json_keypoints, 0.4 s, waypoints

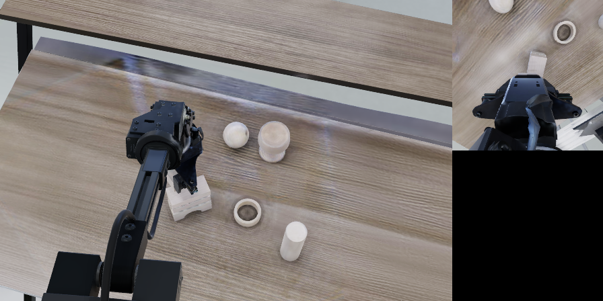R 310 52 102, -1 0 -100, -70 -72 0, 28. Camera -8 -99 852, 44 11 -89, 24 -97 0
{"arm": {"points": [310.5, 51.6, 222.3, 326.7, 69.5, 102.2, 292.9, 34.7, 102.3]}}

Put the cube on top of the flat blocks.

{"arm": {"points": [305.2, 38.1, 217.3, 312.3, 44.0, 97.2, 296.5, 31.7, 97.3]}}
